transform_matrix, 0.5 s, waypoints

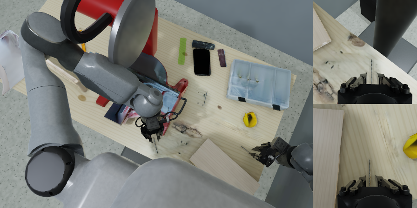R 354 -329 31, 4 21 -98, 98 -21 0, 24. L 202 77 62, -28 -25 -93, -65 76 -1, 25. Camera 100 19 1022, 25 13 -96, 44 -90 0
right matrix: 0.203 0.978 0.041 0.354 0.956 -0.207 0.209 -0.329 0.213 -0.003 -0.977 0.031; gripper: 0.024
left matrix: -0.705 -0.652 -0.280 0.202 -0.603 0.758 -0.248 0.077 0.374 -0.006 -0.928 0.062; gripper: 0.025

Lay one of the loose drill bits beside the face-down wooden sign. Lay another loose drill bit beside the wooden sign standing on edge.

right matrix: 0.202 0.979 0.039 0.354 0.956 -0.205 0.210 -0.323 0.214 -0.005 -0.977 0.025
left matrix: -0.704 -0.653 -0.279 0.196 -0.605 0.757 -0.246 0.071 0.371 -0.004 -0.928 0.031; gripper: 0.024
